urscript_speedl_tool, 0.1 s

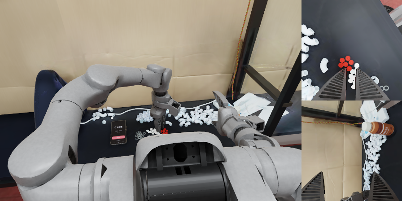R 244 593 639, -8 38 92, 3 93 -38, 119. L 25 826 740, -1 100 1, -50 1 -87, 22. Camera 856, -2 65 76, 100 3 0

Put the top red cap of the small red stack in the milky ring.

speedl(in_tool([0.000, 0.000, 0.000, 0.00, 0.00, 0.00]), a=5) # right
rq_move(2) # right
speedl(in_tool([0.002, -0.019, 0.007, 0.00, 0.00, 0.00]), a=5) # left
rq_move(208) # left
